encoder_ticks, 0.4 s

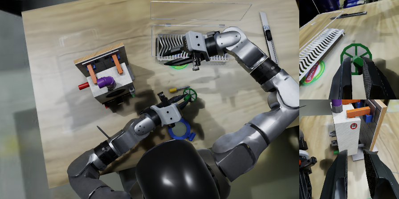R joints -35 -83 26 -1 69 9 59, 287 -131 184, 28 90 -35, 95 -30 -1, 18. L joints -48 29 -71 -18 -25 14 -7, 181 -146 80, 11 -96 -25, -96 -3 -29, 11. Camera 100 19 931, 15 -8 -99, -46 -89 0
1651,1106,2339,2034,2828,2154,2719,18,1504,2379,1245,1849,1764,2209,1965,11

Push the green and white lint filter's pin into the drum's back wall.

1651,1106,2339,2034,2828,2154,2719,18,1531,2470,1264,1763,1830,2196,1965,0
